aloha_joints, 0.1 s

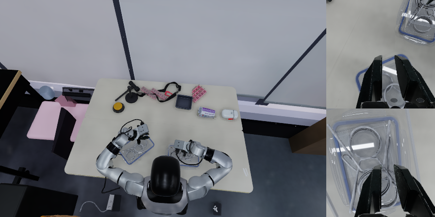R joints -69 -65 57 -33 49 69 29, 246 -94 74, 15 33 -93, 98 -15 11, 17. L joints -53 75 -32 -13 -48 44 -54, 294 119 145, 24 -67 -71, -94 -33 0, 17. Camera -98 10 1175, 49 3 -87, 6 -100 1
[-0.926, 1.317, -0.554, -0.224, -0.831, 0.776, -0.939, 0.21, -1.198, -1.142, 1.002, -0.582, 0.864, 1.208, 0.509, 0.21]

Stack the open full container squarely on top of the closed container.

[-1.003, 1.180, -0.602, -0.292, -0.833, 0.895, -0.839, 0.22, -1.250, -1.158, 0.972, -0.594, 0.903, 1.243, 0.548, 0.22]
